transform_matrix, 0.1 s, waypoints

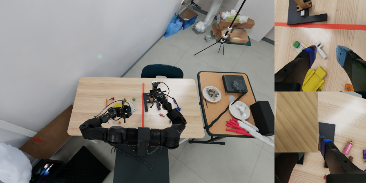R 418 -79 228, 64 18 -75, 28 -96 2, 18. L 252 95 173, 35 -63 -70, -93 -16 -32, 30. Camera -160 24 1328, 46 2 -89, 4 -100 0
right matrix: 0.715 0.283 0.639 0.418 0.221 -0.959 0.177 -0.079 0.663 0.015 -0.748 0.228; gripper: 0.018
left matrix: -0.093 -0.934 0.345 0.252 -0.762 -0.157 -0.629 0.095 0.641 -0.321 -0.697 0.173; gripper: 0.030

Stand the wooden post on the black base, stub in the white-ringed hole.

right matrix: 0.716 0.286 0.637 0.417 0.226 -0.958 0.177 -0.081 0.661 0.017 -0.751 0.225; gripper: 0.000
left matrix: -0.094 -0.933 0.348 0.252 -0.765 -0.157 -0.625 0.095 0.637 -0.325 -0.699 0.172; gripper: 0.031
